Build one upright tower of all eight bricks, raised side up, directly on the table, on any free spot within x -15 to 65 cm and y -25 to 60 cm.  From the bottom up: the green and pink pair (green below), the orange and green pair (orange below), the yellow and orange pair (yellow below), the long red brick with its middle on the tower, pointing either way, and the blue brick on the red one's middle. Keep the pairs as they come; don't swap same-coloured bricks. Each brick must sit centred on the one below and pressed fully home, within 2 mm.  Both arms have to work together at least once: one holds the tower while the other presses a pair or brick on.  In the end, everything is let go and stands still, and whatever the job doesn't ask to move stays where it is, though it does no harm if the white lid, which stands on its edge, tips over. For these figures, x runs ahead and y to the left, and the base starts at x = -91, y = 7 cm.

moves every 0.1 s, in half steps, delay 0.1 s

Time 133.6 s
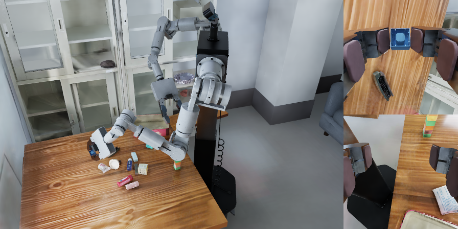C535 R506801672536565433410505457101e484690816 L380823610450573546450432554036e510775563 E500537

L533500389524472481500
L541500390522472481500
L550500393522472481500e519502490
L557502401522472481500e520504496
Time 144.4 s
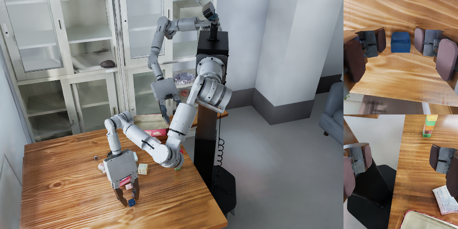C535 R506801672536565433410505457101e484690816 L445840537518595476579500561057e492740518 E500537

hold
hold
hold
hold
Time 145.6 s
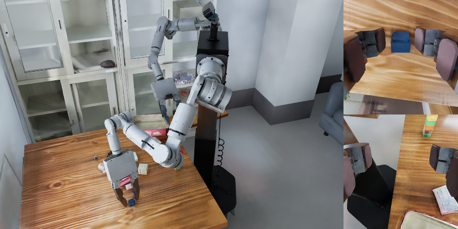C535 R506801672536565433410505457101e484690816 L445840537518595476579500561037e492740518 E500537

L503502496500500500507
hold
hold
hold
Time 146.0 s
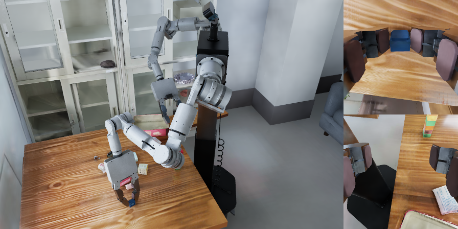C535 R506801672536565433410505457101e484690816 L446840536518595476579500561033e493740518 E500537

hold
hold
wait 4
L502474502
L502448504
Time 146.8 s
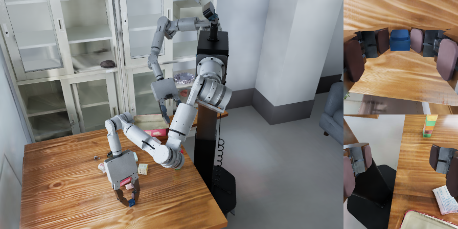C535 R506801672536565433410505457101e484690816 L446838536518595475580500561035e492739518 E500537

L499422510502502498500
L500402518503504496500
L514402533512516486500
L527404543520528478500
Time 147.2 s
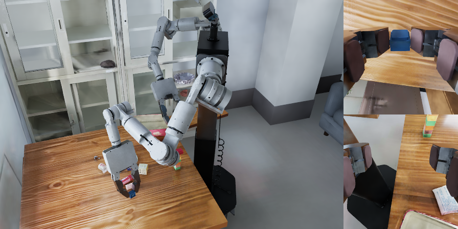C535 R506801672536565433410505457101e483690816 L449820540523595478583493556035e487734518 E500537

L538416552525534473500
L545426557531536470500
L547440559535538470500
L545448561537538471500
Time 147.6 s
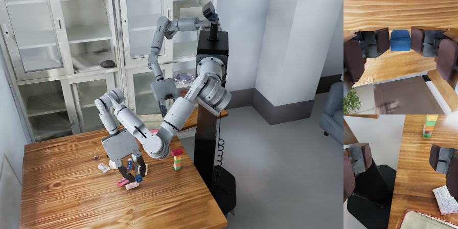C535 R506801672536565433410505457101e483690816 L459804552539591490590464526035e481728521 E500537

L548456563539536473500
L548464565543536475500
L550470565545536475500
L550476565548534476500
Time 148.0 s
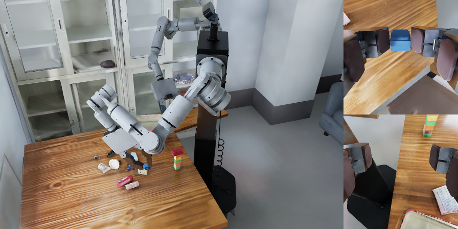C535 R506801672536565433410505457101e484690816 L470796566556582505582445486035e477728526 E500537

L550482565550532478500
L550484565552532480500
L552490564554530482500
L552494564554526483500
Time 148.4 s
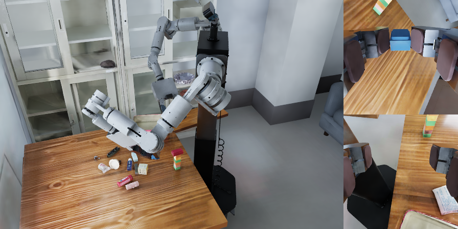C535 R506801672536565433410505457101e484690816 L480793579571568519565448445035e477734531 E500537

L552498562557522485500
L552500562557522487500
L551506560557518489500
L549510559559516491500
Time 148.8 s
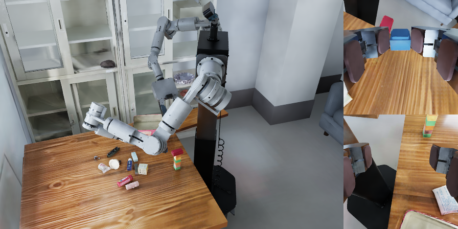C535 R506801672536565433410505457101e484690816 L491793592580551531549473417035e480743536 E500537

L542514549554512494500
L535516542546508495500
L526524531528506495500
L519528522514502496500
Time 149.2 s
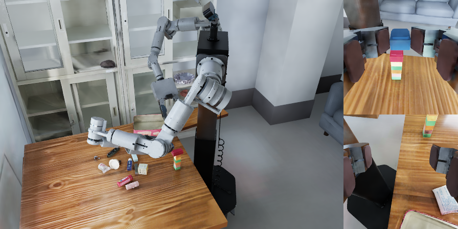C535 R506801672536565433410505457101e484690816 L499796601585535540542500409035e484751541 E500537

L510516513
L504504504
hold
hold
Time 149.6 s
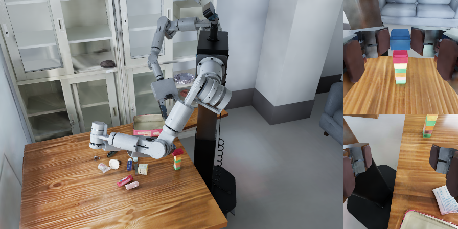C535 R506801672536565433410505457101e484690816 L500798603585533540542502409035e486753543 E500537

L508510503502498500500
L517518506504494498500
L523520509
L523520509
L519516508
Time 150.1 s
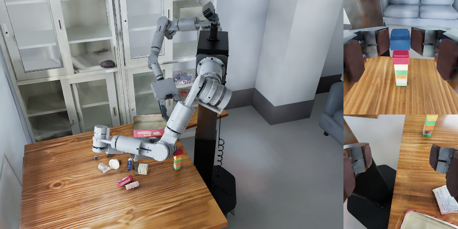C535 R506801672536565433410505457101e484690816 L504802605584532543545504411035e489756542 E500537

L513510505
L508508503
L504504502
hold
